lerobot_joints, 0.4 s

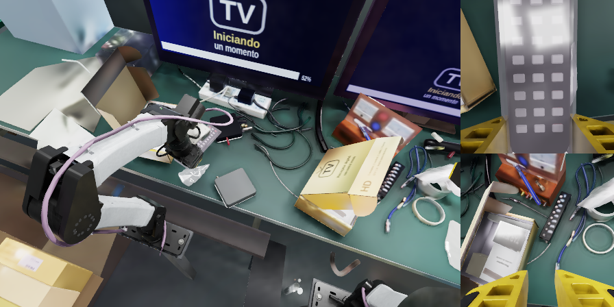R joints -32 72 85 -73 -28 -25, 273 -362 302, 62 17 -77, 5 -98 -17, 20. L joints -8 67 45 -54 -8 6, 224 271 106, 25 10 -96, -21 -97 -16, 42. Camera -123 -3 750, 52 20 -83, 35 -94 0
{"right_j1.pos": -32.3, "right_j2.pos": 72.5, "right_j3.pos": 84.5, "right_j4.pos": -72.8, "right_j5.pos": -28.1, "right_j6.pos": -24.7, "right_grip.pos": 21, "left_j1.pos": -8.5, "left_j2.pos": 67.2, "left_j3.pos": 44.7, "left_j4.pos": -53.8, "left_j5.pos": -8.0, "left_j6.pos": 6.0, "left_grip.pos": 44}

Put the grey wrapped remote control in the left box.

{"right_j1.pos": -32.3, "right_j2.pos": 72.5, "right_j3.pos": 84.5, "right_j4.pos": -72.8, "right_j5.pos": -28.1, "right_j6.pos": -24.7, "right_grip.pos": 21, "left_j1.pos": 4.8, "left_j2.pos": 69.3, "left_j3.pos": 48.3, "left_j4.pos": -50.5, "left_j5.pos": -7.5, "left_j6.pos": 14.0, "left_grip.pos": 0}
